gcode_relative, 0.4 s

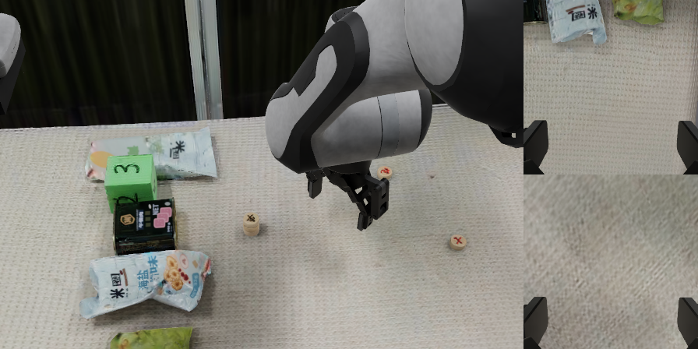R 507 -166 68, 0 0 -100, -72 -70 1, 85. L 340 250 312, 2 -1 -100, -100 -2 -2, 85. Camera -131 -27 800, 70 -3 -72, -4 -100 0

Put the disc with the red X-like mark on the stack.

T1 G91 G1 X-7.2 Y-57.0 Z-3.8
